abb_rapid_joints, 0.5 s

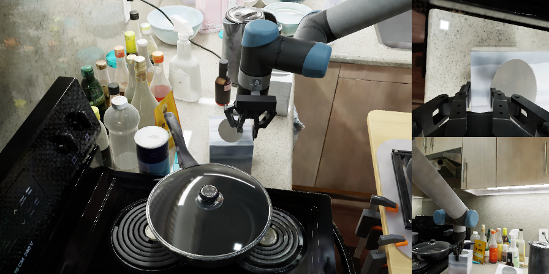R joints -190 -82 116 -127 -89 -111, 511 50 120, 4 1 -100, 98 19 5, 26. Camera 456 949 860, 14 -75 -65, -98 -18 0
MoveAbsJ [-189.9,-81.6,116.3,-127.2,-89.3,-110.7], vmax, fine, tool0;
g_MoveTo 25.7;

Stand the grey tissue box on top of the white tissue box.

MoveAbsJ [-190.5,-82.6,118.4,-130.7,-88.1,-111.2], vmax, fine, tool0;
g_MoveTo 26.2;
